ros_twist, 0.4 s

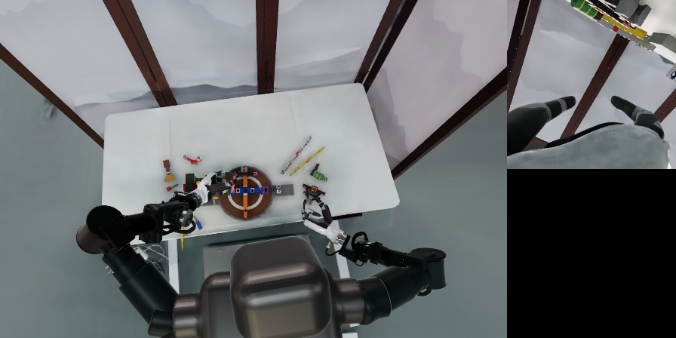R 336 -206 95, 100 -4 2, 4 89 -46, 36, tips -31 127 185, -37 178 193, -34 130 137, -57 133 135, -75 133 133. L 409 70 220, 25 -97 6, 83 18 -52, 26, tips 47 129 181, 54 170 190, 48 129 136, 70 130 131, 89 132 128. Camera 40 19 1244, 36 -2 -93, -8 -100 -2

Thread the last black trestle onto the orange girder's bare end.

right_twist: {linear: {x: -0.004, y: 0.003, z: -0.037}, angular: {x: 0.26, y: 0.20, z: -0.23}}
right_gripper: {position: 0.040}
right_thumb: {thumb_x: 0.000, thumb_y: 0.000, thumb_z: 0.000}
right_index: {index_x: 0.000, index_y: 0.000, index_z: 0.000}
right_middle: {middle_x: 0.000, middle_y: 0.000, middle_z: 0.000}
right_ring: {ring_x: 0.000, ring_y: 0.000, ring_z: 0.000}
right_little: {little_x: 0.000, little_y: 0.000, little_z: 0.000}
left_twist: {linear: {x: 0.000, y: 0.000, z: 0.000}, angular: {x: 0.00, y: 0.00, z: 0.00}}
left_gripper: {position: 0.027}
left_thumb: {thumb_x: 0.000, thumb_y: 0.000, thumb_z: 0.000}
left_index: {index_x: 0.000, index_y: 0.000, index_z: 0.000}
left_middle: {middle_x: 0.000, middle_y: 0.000, middle_z: 0.000}
left_ring: {ring_x: 0.000, ring_y: 0.000, ring_z: 0.000}
left_little: {little_x: 0.000, little_y: 0.000, little_z: 0.000}
